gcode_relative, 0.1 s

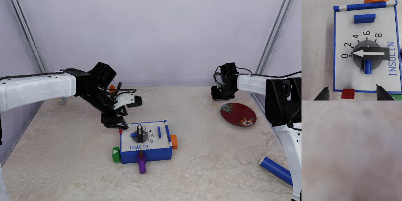R 616 -324 29, 59 5 -81, 9 -100 0, 25. L 342 106 144, 14 -52 -84, -99 -11 -10, 57. Camera -169 10 665, 77 0 -64, 0 -100 0

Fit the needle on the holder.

T1 G91 G1 X-12.1 Y4.8 Z3.6 A-0.2 B0.3 C1.6 S17.7
T2 G91 G1 X7.0 Y4.8 Z-0.5 A-1.8 B-0.6 C1.0 S57.9
